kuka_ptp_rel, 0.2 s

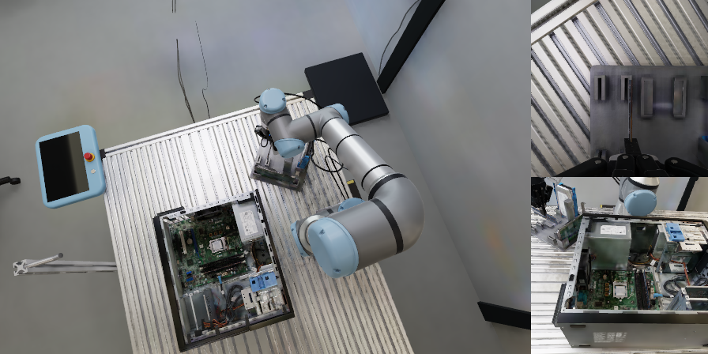R joints 3 -98 131 -123 -89 -142, 157 -363 109, 0 1 -100, -82 57 0, 1. Camera 317 59 1254, -8 -25 -96, -95 31 0

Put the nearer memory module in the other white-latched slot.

PTP_REL {A1 0.02, A2 0.11, A3 0.11, A4 -0.10, A5 0.00, A6 0.03}
GRIP(0.0)
